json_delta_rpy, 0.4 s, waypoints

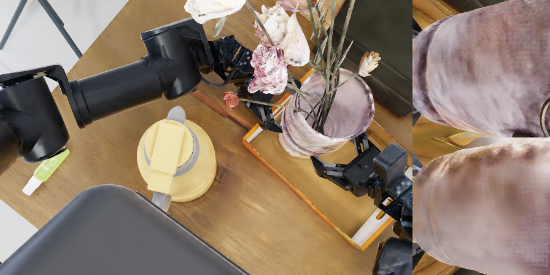R 421 -108 94, 21 86 -47, 97 -25 -2, 79. L 429 -18 94, 6 -88 -47, -100 -8 2, 78. Camera 162 6 902, 15 11 -98, 59 -81 0

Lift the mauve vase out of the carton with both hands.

{"right": {"position": {"x": 4.1, "y": 2.3, "z": 74.3}, "rotation": {"roll": 1.1, "pitch": -1.2, "yaw": -0.1}, "grip": 0.71}, "left": {"position": {"x": 1.4, "y": -5.7, "z": 74.2}, "rotation": {"roll": -1.2, "pitch": -1.0, "yaw": -0.7}, "grip": 0.71}}
